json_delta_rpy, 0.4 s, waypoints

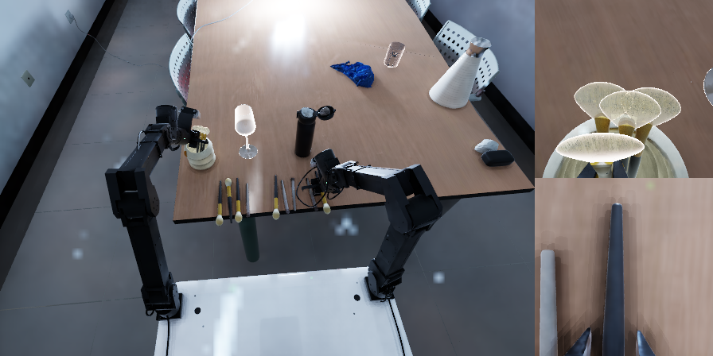R 358 -204 13, 41 2 -91, 6 -100 0, 26. L 552 242 119, 61 -29 -74, -42 -91 1, 7. Camera -179 22 881, 57 -3 -82, -8 -100 -2

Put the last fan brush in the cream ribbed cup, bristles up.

{"right": {"position": {"x": -1.1, "y": 0.9, "z": -0.2}, "rotation": {"roll": 0.0, "pitch": 0.1, "yaw": 0.0}, "grip": 0.00}, "left": {"position": {"x": -1.1, "y": 0.0, "z": 0.3}, "rotation": {"roll": 0.0, "pitch": 0.0, "yaw": -0.1}, "grip": 0.29}}
